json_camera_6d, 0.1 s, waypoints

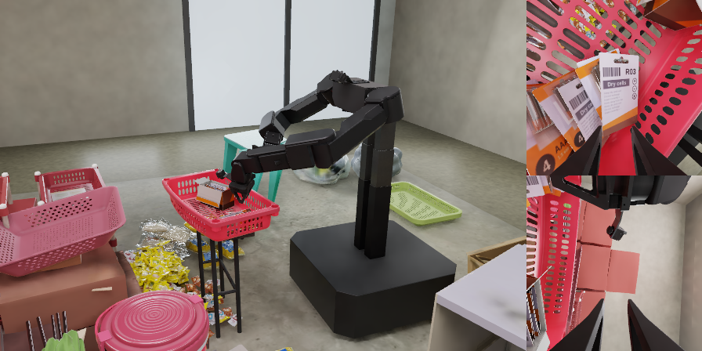R -82 -56 1923, -64 19 -75, 17 -91 -38, 23. L -77 87 1793, -1 79 61, 41 -56 73, 29. Camera 797, 0 -94 -34
{"right": {"position": [-0.082, -0.056, 1.923], "rotation": [0.750, 0.374, -0.545, 0.174, -0.907, -0.383], "gripper": 0.023}, "left": {"position": [-0.077, 0.087, 1.793], "rotation": [-0.914, -0.253, 0.318, 0.406, -0.556, 0.725], "gripper": 0.029}}

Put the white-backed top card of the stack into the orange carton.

{"right": {"position": [-0.082, -0.056, 1.923], "rotation": [0.752, 0.376, -0.542, 0.171, -0.905, -0.391], "gripper": 0.024}, "left": {"position": [-0.072, 0.105, 1.789], "rotation": [-0.923, -0.242, 0.299, 0.384, -0.545, 0.745], "gripper": 0.030}}
